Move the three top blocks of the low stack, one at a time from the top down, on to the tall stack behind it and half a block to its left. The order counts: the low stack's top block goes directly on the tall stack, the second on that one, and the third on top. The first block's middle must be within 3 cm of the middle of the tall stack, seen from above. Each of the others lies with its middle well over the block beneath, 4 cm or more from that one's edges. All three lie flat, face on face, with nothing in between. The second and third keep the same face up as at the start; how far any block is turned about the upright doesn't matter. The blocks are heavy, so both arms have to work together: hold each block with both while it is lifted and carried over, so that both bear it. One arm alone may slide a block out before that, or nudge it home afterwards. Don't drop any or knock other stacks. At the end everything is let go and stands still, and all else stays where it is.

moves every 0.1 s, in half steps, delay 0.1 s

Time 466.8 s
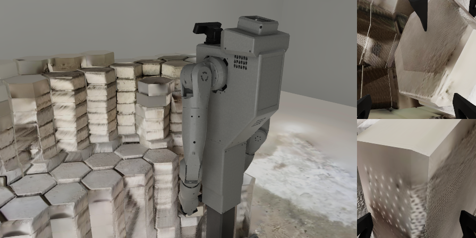C520 R542820706433568529437427526091e616682675 L519800682508544589541580457089e524682579

R497506497
R491506495
R492510494497500497500
R495514493495500493500
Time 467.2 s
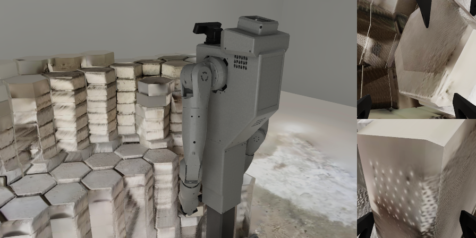C520 R543821706431566530439424525091e614682674 L519800682508544589541580457089e524682579

R496518492495500491500
R499520492495500488500
R501522493493500486500
R501524493492500488500
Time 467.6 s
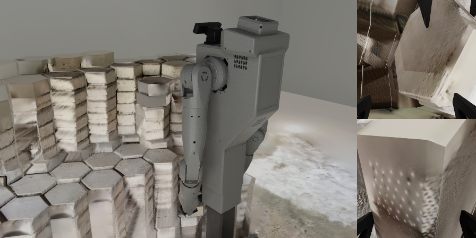C520 R543821706430565531440424525091e612683674 L519800682508544589541580457089e524682579

R500524494493500489500
R500524494496502489500
R501524493496502489500
R501524493496500489500
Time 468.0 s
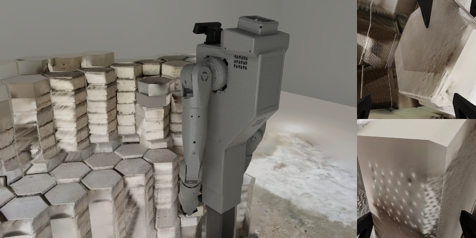C520 R543821706428563531442422525091e609683674 L519800682508544589541580457089e524682579

R502524491493500486500
R501522493493500486500
R504522493493500484500
R504522493493500484500
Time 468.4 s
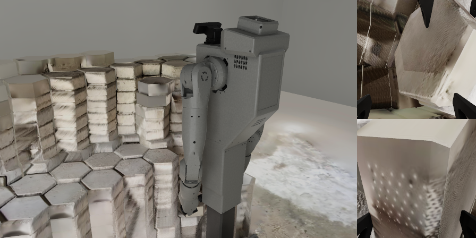C520 R543821706428561531443421524091e606683673 L519800682508544589541580457089e524682579

R508526494493500484500
R504524493493500486500
R502522491493500486500
R502522491494500485500
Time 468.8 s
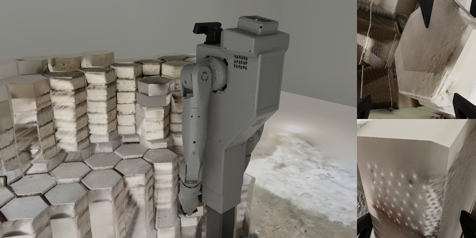C520 R543821706427561531444421524091e606683673 L519800682508544589541580457089e524682579

R504522493493500484500
R505524494493500484500
R508524494493500484500
R504522493494500485500
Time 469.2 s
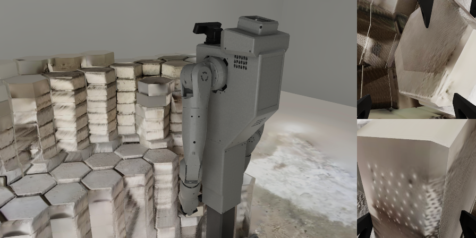C520 R543821706428562531443421524091e607683673 L519800682508544589541580457089e524682579

R504522493494500485500
R498514496496500489500
R494508498498500493500
R493504496496500492500
R491500495495500491500
R487500494495500491500
